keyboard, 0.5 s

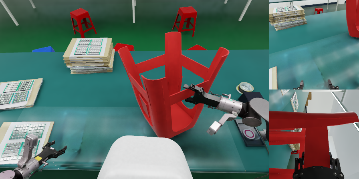R 203 529 408, -90 1 44, -1 -100 0, 64. L -429 797 274, 30 57 76, 93 1 -37, 71. Camera 941, -3 78 63, 100 3 0

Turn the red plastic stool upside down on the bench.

R> d10 f10 s20 i3 j1 x40
